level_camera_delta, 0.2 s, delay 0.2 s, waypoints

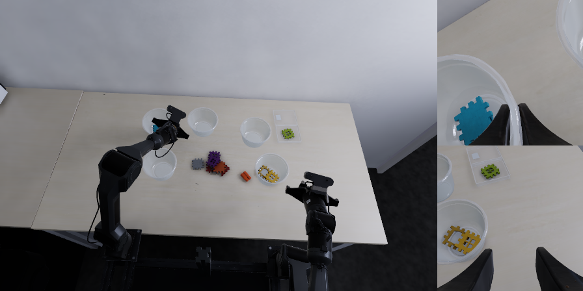R 330 835 323, 20 66 72, 96 0 -27, 36. L -182 963 650, -7 74 67, 88 36 -30, 7. Camera 1052, 2 87 50, 100 -2 0

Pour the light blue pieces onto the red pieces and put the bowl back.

R500500500500500500501 L499476499500498501498
